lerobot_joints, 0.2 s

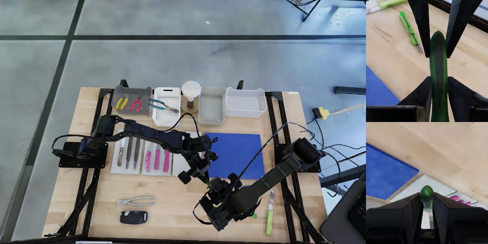R joints 38 115 87 -61 33 87, -151 -94 103, 43 34 -84, -63 78 0, 18. L joints -1 123 85 -10 37 34, -120 -68 96, -62 -50 -60, -64 77 2, 15. Camera -290 25 1024, 43 1 -90, 2 -100 0
{"right_j1.pos": 38.1, "right_j2.pos": 115.2, "right_j3.pos": 87.5, "right_j4.pos": -60.5, "right_j5.pos": 33.4, "right_j6.pos": 87.1, "right_grip.pos": 22, "left_j1.pos": -0.7, "left_j2.pos": 123.1, "left_j3.pos": 84.9, "left_j4.pos": -10.0, "left_j5.pos": 37.3, "left_j6.pos": 33.8, "left_grip.pos": 19}

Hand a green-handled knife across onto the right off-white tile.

{"right_j1.pos": 37.9, "right_j2.pos": 115.3, "right_j3.pos": 87.7, "right_j4.pos": -60.7, "right_j5.pos": 33.2, "right_j6.pos": 86.9, "right_grip.pos": 58, "left_j1.pos": -0.7, "left_j2.pos": 123.1, "left_j3.pos": 84.9, "left_j4.pos": -10.0, "left_j5.pos": 37.2, "left_j6.pos": 33.7, "left_grip.pos": 0}
